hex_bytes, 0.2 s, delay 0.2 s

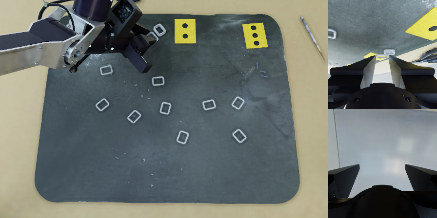R 350 532 244, 18 -2 98, -98 12 18, 88. L -38 668 403, 58 70 42, -59 0 81, 24. Camera 706, -1 94 35, 100 1 0

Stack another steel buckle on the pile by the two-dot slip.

80080080080080080000078C8718BB800800800CAD
